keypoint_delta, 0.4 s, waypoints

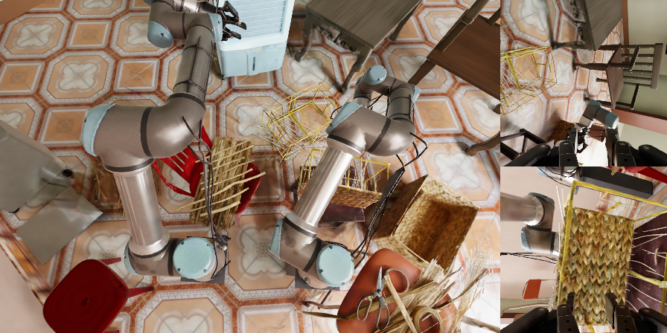R 462 965 489, -24 23 -94, -6 97 25, 40. L -22 653 793, 87 49 7, 48 -87 16, 37. Camera 1471, 2 93 38, 100 -2 0

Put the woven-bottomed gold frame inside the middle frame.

R503520491470441516478454487 L500500500498504499502496501
